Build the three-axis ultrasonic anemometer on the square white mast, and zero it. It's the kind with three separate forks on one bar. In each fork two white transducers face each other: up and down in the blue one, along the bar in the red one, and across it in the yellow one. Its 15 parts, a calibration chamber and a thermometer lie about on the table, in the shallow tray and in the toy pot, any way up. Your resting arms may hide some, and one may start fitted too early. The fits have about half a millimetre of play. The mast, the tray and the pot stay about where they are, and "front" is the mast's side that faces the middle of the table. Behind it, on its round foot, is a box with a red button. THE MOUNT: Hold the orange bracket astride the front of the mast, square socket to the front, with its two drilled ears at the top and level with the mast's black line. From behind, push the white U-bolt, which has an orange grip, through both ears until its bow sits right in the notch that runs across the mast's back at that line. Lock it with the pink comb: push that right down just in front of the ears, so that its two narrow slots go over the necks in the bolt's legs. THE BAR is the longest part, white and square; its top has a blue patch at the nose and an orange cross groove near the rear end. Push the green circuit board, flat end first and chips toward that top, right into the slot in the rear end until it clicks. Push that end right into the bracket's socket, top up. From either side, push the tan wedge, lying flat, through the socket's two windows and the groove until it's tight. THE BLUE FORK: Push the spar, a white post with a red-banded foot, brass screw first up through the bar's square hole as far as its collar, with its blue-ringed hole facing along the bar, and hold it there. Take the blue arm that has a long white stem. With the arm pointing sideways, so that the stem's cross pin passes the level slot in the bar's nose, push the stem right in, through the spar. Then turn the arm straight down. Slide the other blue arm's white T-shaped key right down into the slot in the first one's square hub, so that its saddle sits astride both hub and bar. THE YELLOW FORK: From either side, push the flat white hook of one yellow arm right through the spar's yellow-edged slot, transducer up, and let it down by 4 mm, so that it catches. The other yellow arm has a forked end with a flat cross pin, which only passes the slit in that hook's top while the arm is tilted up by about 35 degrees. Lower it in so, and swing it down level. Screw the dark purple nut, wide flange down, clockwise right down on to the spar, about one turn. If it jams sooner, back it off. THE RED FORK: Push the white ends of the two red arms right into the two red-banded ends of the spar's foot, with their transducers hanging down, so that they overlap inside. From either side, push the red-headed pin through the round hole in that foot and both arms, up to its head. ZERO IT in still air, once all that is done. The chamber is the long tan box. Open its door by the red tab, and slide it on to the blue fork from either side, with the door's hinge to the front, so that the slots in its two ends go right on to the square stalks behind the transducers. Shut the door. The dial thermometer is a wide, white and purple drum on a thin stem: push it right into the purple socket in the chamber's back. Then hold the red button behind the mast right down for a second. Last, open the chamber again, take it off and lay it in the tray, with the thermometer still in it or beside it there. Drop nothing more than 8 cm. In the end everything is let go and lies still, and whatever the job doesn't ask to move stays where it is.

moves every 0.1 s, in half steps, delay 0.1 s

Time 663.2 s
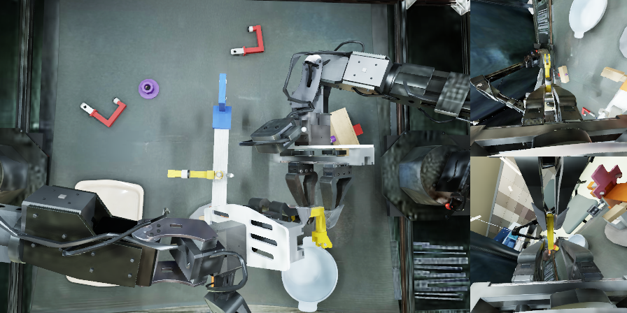C585 R538609234499507400443582507027 L531603241582558505442581506009

R508494494498496504500
R508494494498496504500
R508494494498496504500
R508494494498496504500
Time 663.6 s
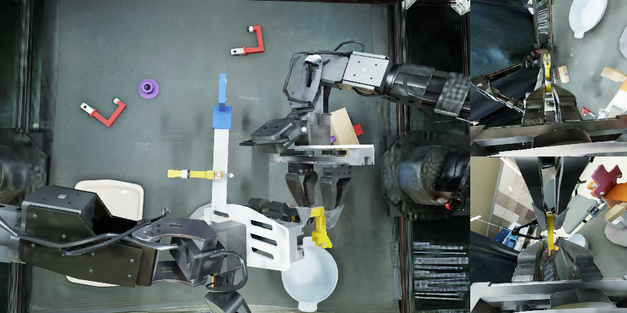C585 R538609234499507400443582507027 L531603241582558505442581506009

R508496494498496504500
R508496494498496504500
R508494494498496504500
R508494494498496504500
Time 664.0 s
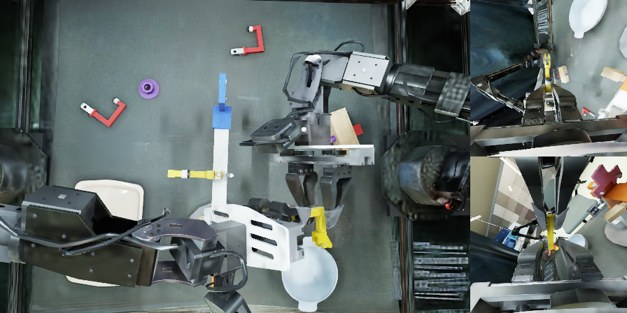C585 R538609234499507400443582507027 L531603241582558505442581506009

R508494492498496504500
R508496494498496504500
R508494494498494504500
R508494494498496504500
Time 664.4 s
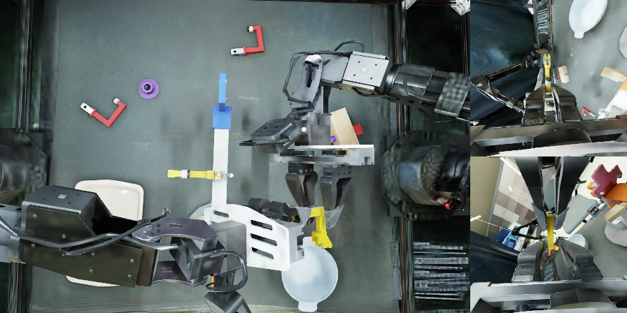C585 R538609234499507400443582507027 L531603241582558505442581506009

R508496494498496504500
R506494494498496504500
R508494494498496504500
R508496494498496504500
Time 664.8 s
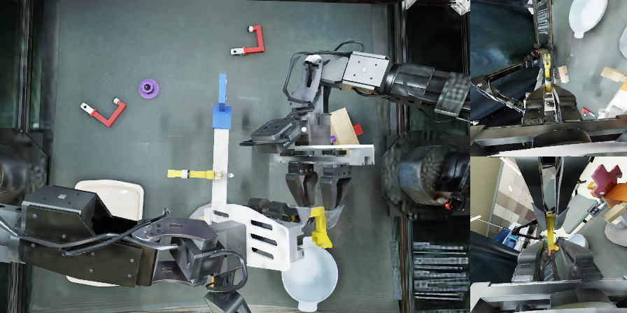C585 R538609234499507400443582507027 L531603241582558505442581506009

R508494494498496504500
R508496494500496504500
R506494494498496504500
R508494494498496504500
R508494494498496504500
R506494494498496504500
R508494494498496504500
R508494494498496504500
R508494494498496504500
R506494494498496504500
R508494494498496504500
R508494494498496504500
R508494494498496504500
R508494494498496504500
R508494494498496504500
R508494492498496504500
R508494494498496506500
R508494492498496504500
R508494494498496504500
R508494492498496504500
R508494494498496504500
R508494494498496504500
R508494492498496504500
R508494492498496504500
R506494494498496506500
R508494494498496504500
R508494492498496504500
R508494494498496504500
R508494494498496504500
R508494492498496504500
R508494492498496504500
R508494494498496504500
R506494494498496504500
R508494494498496504473
R508494494498496504473
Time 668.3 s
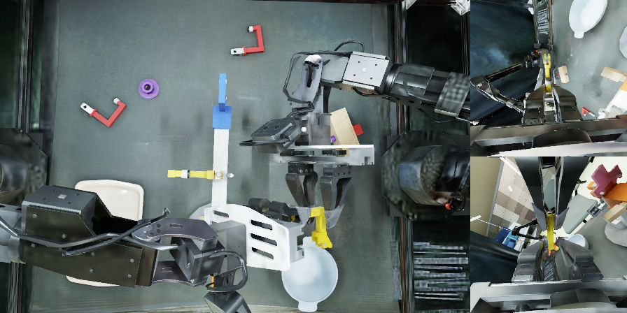C585 R538609234499507400443582507021 L531603241582558505442581506009

R508494494498496504486
R506496494500496506491 L500496498
R506496494500496504491
R506496494500496504491
R506496494498496506491
R506496494498496504491 L500496498
R506496494500496504491
R506496494 L500496500
R506496494500496504491
R506496494498496504491 L500496502
R506496494498496504491
R506496494500496504491
R506496494500496504491 L500496498
R506496494500496504491 L500496498
R506496494500496506491
R506498494500496504491
R506496494
R506494494500496506491
R506496494
R506496494
R506496494
R506496494 L500498500500500500514
R506496494 L500496502500500500514
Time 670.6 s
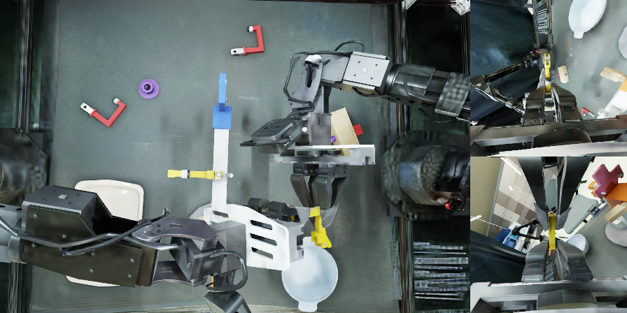C585 R538608234499507400443582506009 L531603241581558505442581506010

R506496494 L500500500500500500511
R504496498
hold
hold
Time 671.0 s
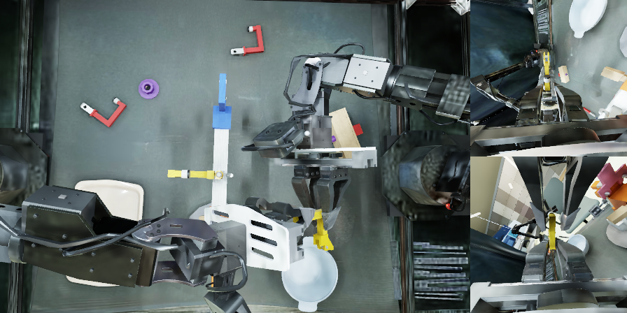C585 R539608233501508400441581506009 L531603241582558505442581506022

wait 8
L484488499
L468476498
L450468497
L441464491
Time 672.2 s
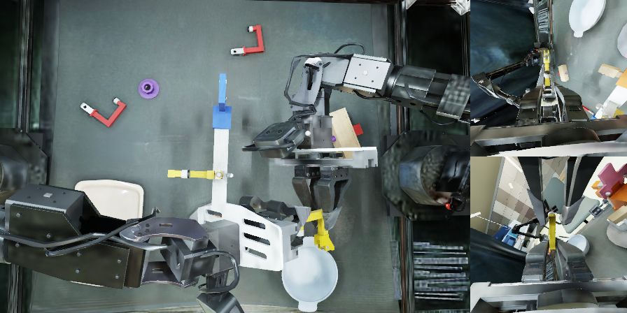C585 R539608233501507400441581505009 L528600241582558505442581505022

L431472484498504504500
L423480482498506504500
L445492487500506504500
L441506491500504508500
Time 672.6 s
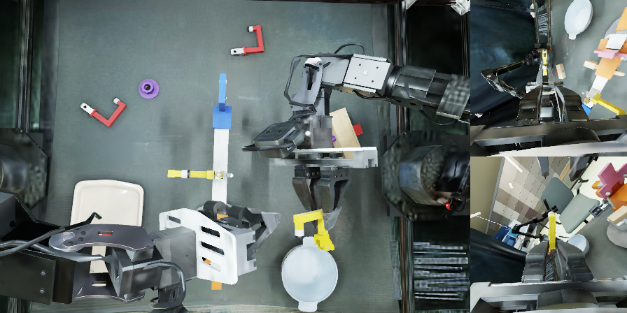C585 R539608233501507400441581505009 L517594240581558503442581504022

L432520496497504512500
L422522499497504516500
R506506494506500496491 L420532503495502518500
R513510489514500491491 L420540509493500522500
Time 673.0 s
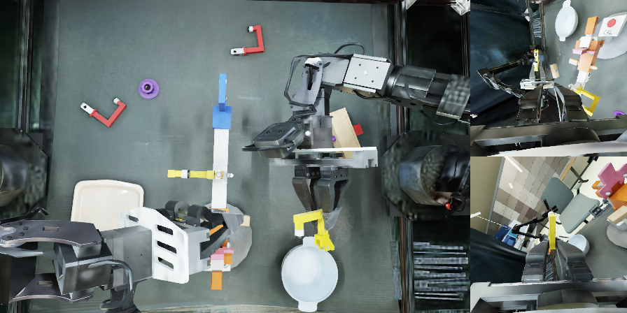C585 R539608233501508400441581506009 L505594240578563501437578503022

R517514483517500487491 L423548513491498525500
R513510485514498491491 L449538511495498518500
R515514483516498491491 L451540515493498518500
R521516481521498489491 L443550515491498523500
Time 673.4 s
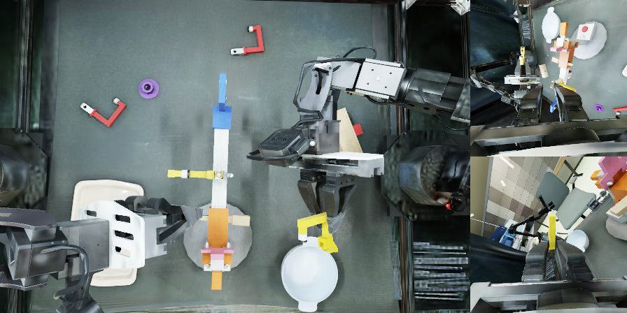C585 R541610232501516401445583513009 L493598241571570498430571498022

R525520481525500487491 L433554518490498527500
R527522480529500486491 L429558516486498531500
R527524482531500488491 L427564512482498533500
R523522487527500490491 L440556509484498529500
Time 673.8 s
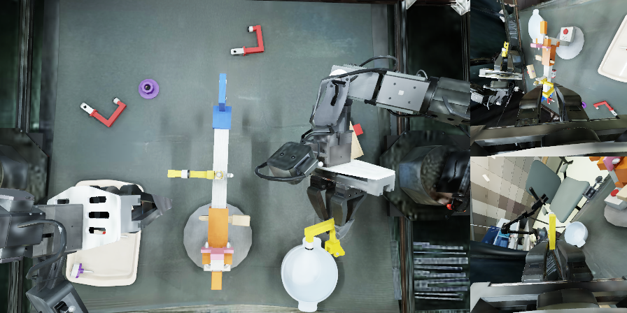C585 R545613229502531405451583526009 L481605244561579492421561492022

R525524490531502488491 L440558504480498529500
R528528492537506488491 L436562502474498532500
R518520495528504492491 L454548503481498525500
R516520499528504494491 L460544498477498523500
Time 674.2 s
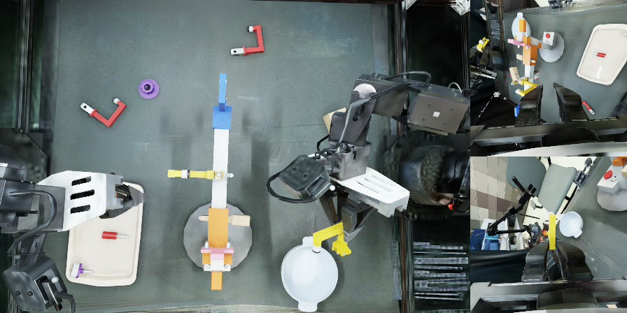C585 R549616228501548412457579543009 L470612245549585483413547484022

R516524505534508492491 L455546491471498524500
R515526509540512494491 L457546492463496526500
R513526515542512496491 L466542494459494524500
R503524522542514498491 L480534495457494521500
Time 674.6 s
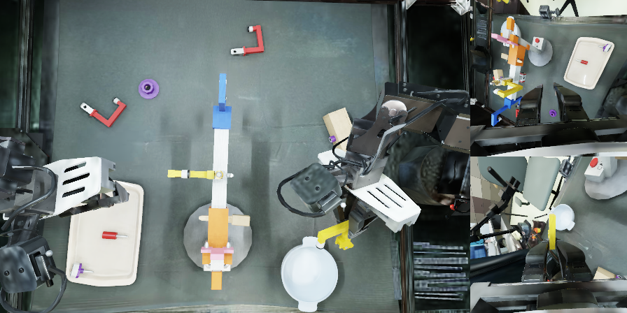C585 R552619230498565424462570561009 L463616244540586469409533475022

R498520526542516500491 L490532497457492517500
R488516531540518504491 L506528504455490515500
R482514535538520506491 L517524511455488513500
R472508538537522510491 L529520524454484509500
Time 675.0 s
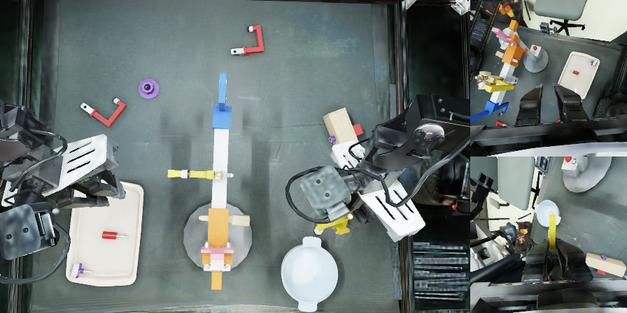C585 R553622234491581443470552579009 L462618245538578451409520463022

R464504540537524512491 L538516534456482505500
R456498539533524514491 L547514547458480500500
R452492539531522516491 L553510557462480498500
R458490531523516515491 L547506549472486498500
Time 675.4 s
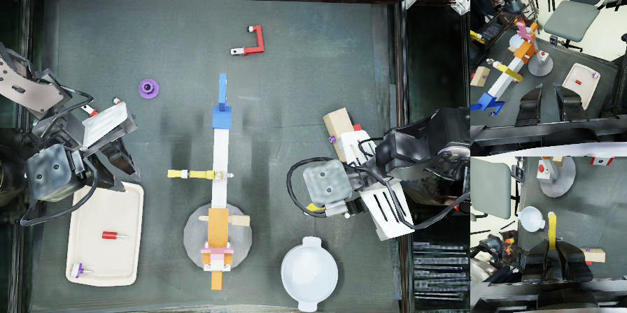C585 R548623241478590463480533592009 L469619251544565438414509449022

R455488527521514517491 L543508554478488497500
R451486527519516517491 L546508559480488497500
R447484527519516519491 L550510567480486495500
R438478532519518523491 L548514571482488497500
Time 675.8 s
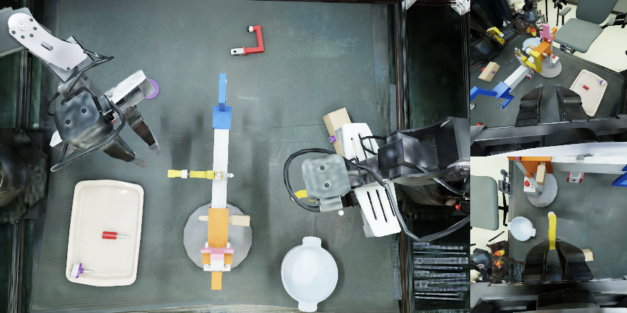C585 R542621246468592476487520597009 L476619261551556435420504441022

R430470532522520527491 L548516573486488497500
R441476523515514523491 L533514552490492499500
R437470518515512525491 L527514543494494498500
R425464522516516531491 L526516539494498498500
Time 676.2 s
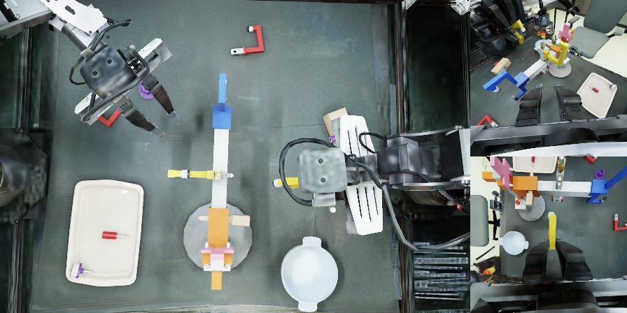C585 R534618251454588489495509599009 L483620272557551436425502434022

R439470516513512525491 L520514529
R437464512512508527491 L511512515
R426456510512508531491 L506508506
R434460506510508527491 L504508502
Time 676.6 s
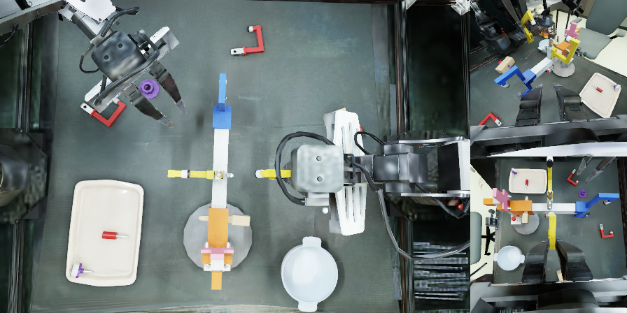C585 R525613254441581499501502600009 L485621276558551436425501433022

R440460498508504526491 L504506502
R444462495506504526491 L504508502
R446462497506504526491 L504508502
R454468495505502522491 L504508502
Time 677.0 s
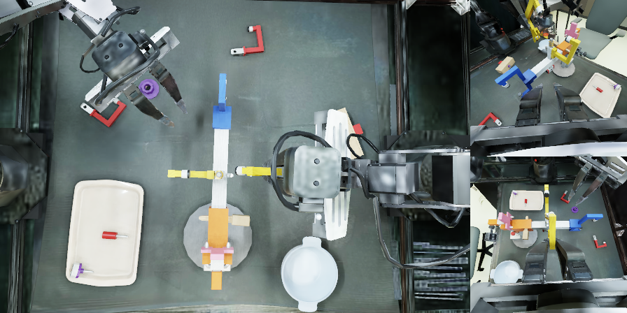C585 R517607255430572505505498600009 L485621276558551436425501433022

R457474492503500520491 L504508502
R461480490501500518491 L504508502
R467486490501500514491 L502508500
R477498491501498510491 L504510500
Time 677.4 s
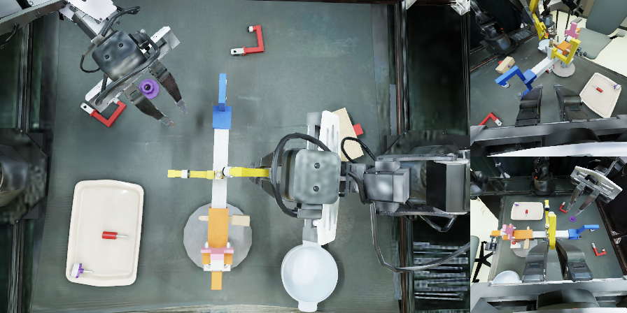C585 R512604254424564507507497600009 L485621276558551436425501433022

R483508491 L504508502
R490516493 L504508502
R490516495 L502510502
R490516495 L502508500
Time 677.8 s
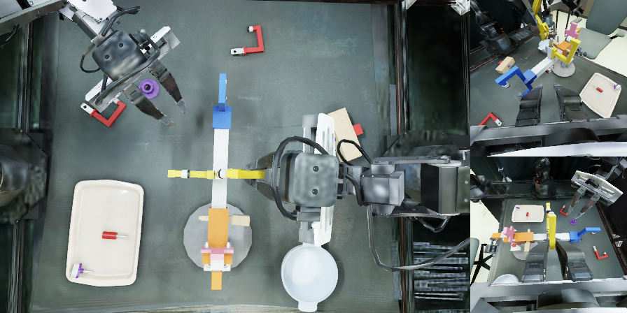C585 R510605254422562506506497600009 L485621276558551436425501433022

R492512492 L502508500
R492506492 L502508500
R492504492 L502510502
R492504494 L502510502
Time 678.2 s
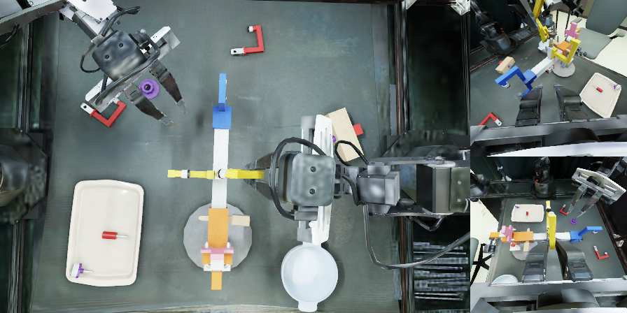C585 R510606254422562507506497600009 L485621276558550436425501433022

R492504492 L504508502
R492504492 L504508502
R492502492 L502508500
R492502492 L502508500
R490502495 L502510500
R490502495 L502510500
R492502492 L504508502
R492500494 L502508500
R490500495 L502510500
R492502494 L504508502
R490502495 L504508502
R492500494 L504508502
R492502494 L502508500
R492502494 L504508502
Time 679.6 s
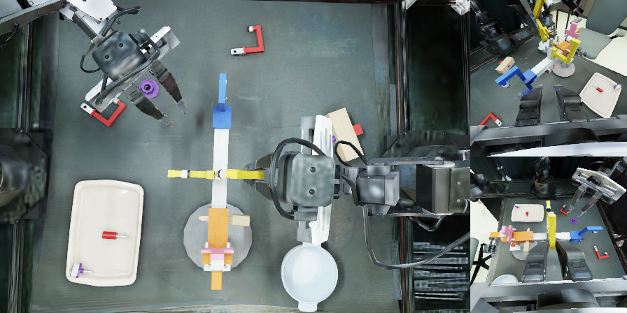C585 R510606254422562507506497600009 L486621276558550436425501433022

R492500494 L504508502
R492502494 L502508500
R492500494 L504508502
R490502495 L502508500
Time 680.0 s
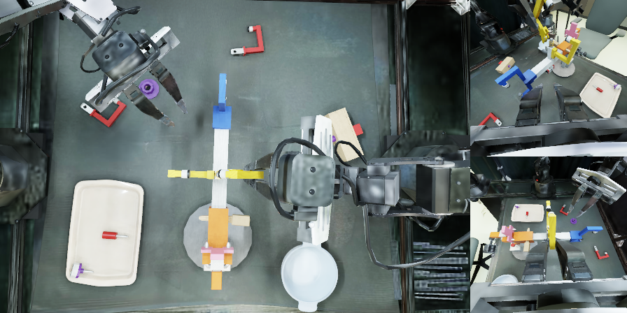C585 R510606254422562507506497600009 L486621276558550436425501433022

R492502492 L504508502
R492500496 L502510500
R492500496 L502508500
R492500496 L502510500
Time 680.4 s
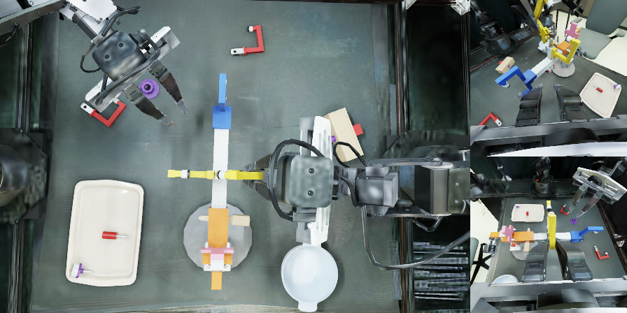C585 R510607254422562506506497600009 L486621276558550436425501433022

R494498496 L502508500
R494500496 L502508500
R494498496 L502508500
R494500496 L504508502
